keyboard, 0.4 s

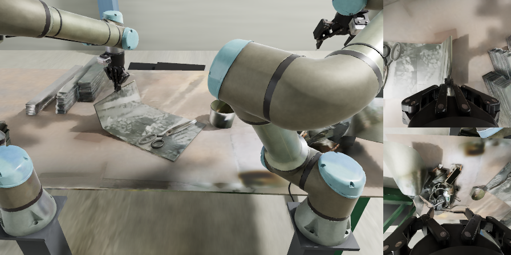R 453 307 915, 1 88 48, -100 0 2, 87. L -334 576 1167, -9 100 2, -86 -9 50, 9. Camera 729, 0 56 83, 100 0 0

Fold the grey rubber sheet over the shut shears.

L> d99 r85 s79 i6 j7 x9
